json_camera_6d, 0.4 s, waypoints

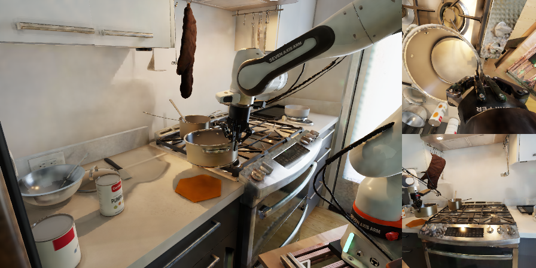R 124 48 872, -9 93 35, 82 27 -50, 9. Camera 481, 1 -95 -33
{"arm": {"position": [0.124, 0.048, 0.872], "rotation": [0.560, -0.248, 0.791, 0.824, 0.266, -0.500], "gripper": 0.009}}

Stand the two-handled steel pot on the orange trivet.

{"arm": {"position": [0.050, 0.076, 0.767], "rotation": [0.727, -0.218, 0.651, 0.676, 0.387, -0.627], "gripper": 0.000}}
